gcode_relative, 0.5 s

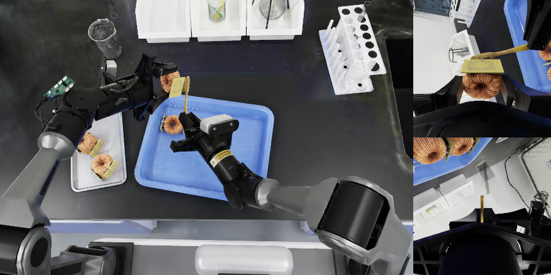R 324 102 153, 81 57 -16, -43 75 51, 4. L 386 142 221, 59 -59 -55, -47 30 -83, 53. Camera 2 4 856, 36 7 -93, 2 -100 -7

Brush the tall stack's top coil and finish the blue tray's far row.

T1 G91 G1 X9.8 Y10.3 Z-1.6 A0.0 B0.0 C0.0 S0.0
T2 G91 G1 X0.4 Y0.6 Z0.1 A0.0 B0.0 C0.0 S12.2
